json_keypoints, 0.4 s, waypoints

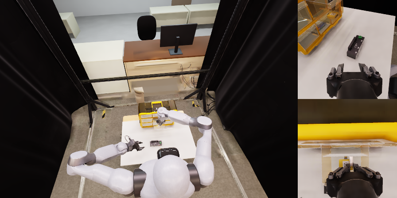R 540 -71 154, 9 -1 -100, 0 -100 1, 10. L 364 131 93, 28 -60 -75, -90 -43 0, 50. Camera -80 74 1383, 63 -3 -78, -9 -100 -3
{"right": {"points": [529.4, -69.9, 273.5, 540.2, -55.4, 153.9, 540.2, -85.7, 154.1]}, "left": {"points": [329.8, 203.2, 183.0, 332.0, 116.2, 93.3, 395.0, 145.9, 93.1]}}

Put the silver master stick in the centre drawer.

{"right": {"points": [529.6, -71.0, 273.2, 540.1, -48.1, 153.7, 540.2, -93.5, 153.6]}, "left": {"points": [330.0, 203.3, 183.0, 331.9, 116.2, 93.3, 395.4, 146.0, 93.1]}}
